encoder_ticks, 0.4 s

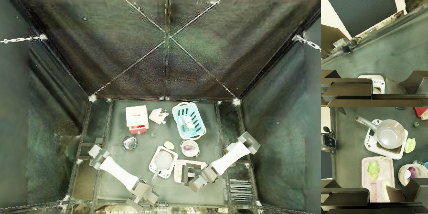R joints 31 93 67 -48 21 40, -160 -191 82, 13 42 -90, 99 -12 9, 74. L joints -29 126 117 -80 0 84, -203 86 102, -1 -1 -100, 48 88 -2, 74. Camera -238 15 1235, 43 0 -90, 0 -100 0
2400,3107,2813,1498,2282,2498,74,1724,3484,3375,1141,2049,3009,74

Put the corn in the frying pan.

2350,3117,2841,1510,2234,2460,74,1689,3432,3334,1142,2047,2965,74
